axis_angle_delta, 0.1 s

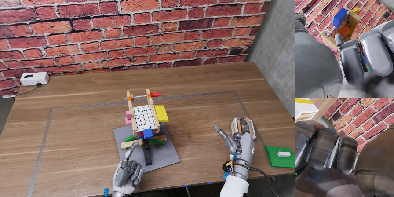R 451 -329 151, 93 24 -28, -26 97 -2, 91, tips -72 -115 230, -71 -222 230, -26 -147 133, -5 -150 127, 11 -158 120. L 366 61 223, 32 -62 72, 67 -39 -63, 58, tips -80 135 218, -79 204 218, -34 149 119, -14 153 120, 4 157 115. Camera 41 66 873, 64 -10 -76, -15 -99 0

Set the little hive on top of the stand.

right position: -0.4 -2.3 -1.5; rotation: 0.15 0.62 -0.77 9.7; gripper: 9.4; thumb: 0.0 0.0 0.0; index: 0.0 0.1 0.0; middle: 0.0 0.0 0.0; ring: 0.0 0.0 0.0; little: 0.0 0.0 0.0
left position: 0.0 0.0 0.0; rotation: 0.84 0.16 -0.52 0.1; gripper: 6.0; thumb: 0.0 0.1 0.0; index: 0.0 0.0 0.0; middle: 0.0 0.0 0.0; little: 0.0 0.0 0.0
